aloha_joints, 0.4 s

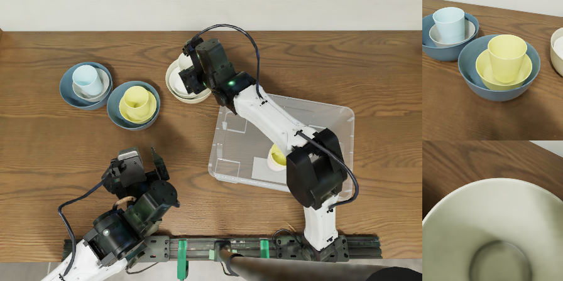R joints 34 121 100 -19 -1 -3, 493 84 177, 63 44 -64, 58 -81 1, 73. L joints -50 33 31 -42 -57 -40, 215 222 218, 89 28 -37, 30 -95 0, 93. Camera 25 40 904, 32 -1 -95, 0 -100 1
[-0.868, 0.571, 0.547, -0.741, -1.003, -0.702, 1.00, 0.599, 2.109, 1.749, -0.325, -0.012, -0.046, 0.79]

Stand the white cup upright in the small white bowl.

[-0.868, 0.571, 0.547, -0.741, -1.003, -0.702, 1.00, 0.611, 2.131, 1.735, -0.308, 0.010, -0.024, 0.62]
